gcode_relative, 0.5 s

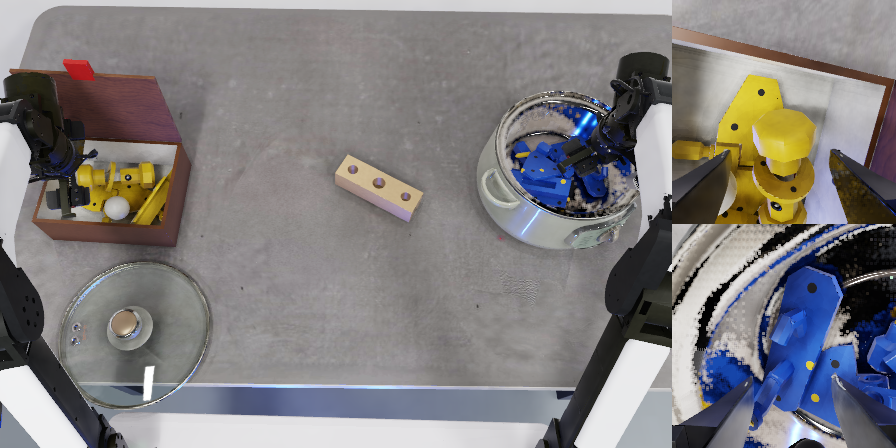R 490 -422 99, 27 -14 -95, -42 87 -25, 46. L 439 416 95, 27 14 -95, 95 15 29, 60. Camera 2 1 882, 41 0 -91, 1 -100 1

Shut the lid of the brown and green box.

T1 G91 G1 X0.0 Y0.0 Z0.0 A0.0 B0.0 C0.0 S47.4
T2 G91 G1 X5.1 Y3.3 Z-12.4 A-0.3 B-0.1 C-0.1 S60.2
